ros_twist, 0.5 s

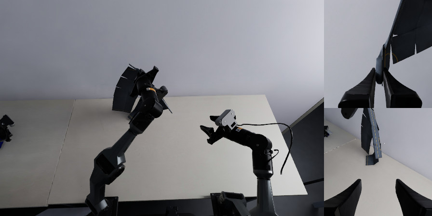R 267 -188 392, 65 59 -48, 67 -74 -1, 60. L 468 90 490, 96 18 -22, -28 69 -67, 11. Camera -109 21 1079, 56 -2 -83, -3 -100 0

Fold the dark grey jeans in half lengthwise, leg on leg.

right_twist: {linear: {x: 0.000, y: 0.000, z: 0.000}, angular: {x: 0.00, y: 0.00, z: 0.00}}
right_gripper: {position: 0.060}
left_twist: {linear: {x: 0.000, y: -0.001, z: 0.000}, angular: {x: 0.00, y: 0.00, z: 0.00}}
left_gripper: {position: 0.000}
